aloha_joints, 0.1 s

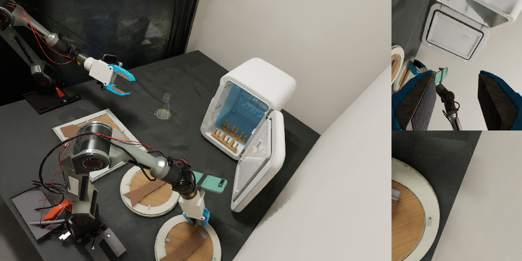R joints -39 91 -51 7 29 66, 351 -517 39, 35 -25 -90, 58 -70 42, 25. L joints 52 64 -20 51 -53 -15, 277 60 227, 54 -84 -1, 36 22 91, 49. Camera -44 -707 863, 52 50 -69, 83 -50 27
[0.909, 1.123, -0.350, 0.886, -0.918, -0.261, 0.31, -0.680, 1.587, -0.882, 0.114, 0.509, 1.158, 0.16]

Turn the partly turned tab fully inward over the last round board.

[0.909, 1.123, -0.350, 0.886, -0.918, -0.261, 0.31, -0.683, 1.570, -0.906, 0.110, 0.572, 1.154, 0.16]
